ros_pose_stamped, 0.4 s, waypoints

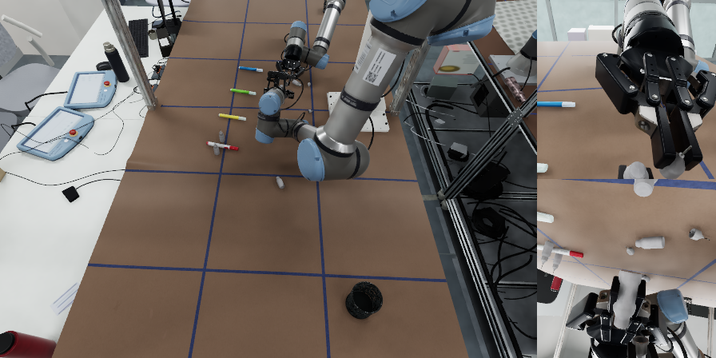R 339 12 176, 17 95 -25, -98 14 -16, 15. L 361 3 120, -16 -86 -48, -98 19 0, 20. Camera 383 1114 1006, 2 -57 -82, -100 -3 0
right_pose: {position: {x: 0.3387, y: 0.0122, z: 0.1757}, orientation: {x: -0.555, y: 0.562, z: 0.353, w: 0.502}}
right_gripper: {position: 0.0150}
left_pose: {position: {x: 0.3609, y: 0.0029, z: 0.1205}, orientation: {x: 0.547, y: -0.665, z: 0.325, w: 0.391}}
left_gripper: {position: 0.0204}

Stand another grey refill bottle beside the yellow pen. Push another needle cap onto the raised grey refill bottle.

right_pose: {position: {x: 0.3446, y: 0.0097, z: 0.1678}, orientation: {x: -0.629, y: 0.495, z: 0.274, w: 0.533}}
right_gripper: {position: 0.0000}
left_pose: {position: {x: 0.3609, y: 0.0041, z: 0.1193}, orientation: {x: 0.554, y: -0.664, z: 0.321, w: 0.386}}
left_gripper: {position: 0.0000}
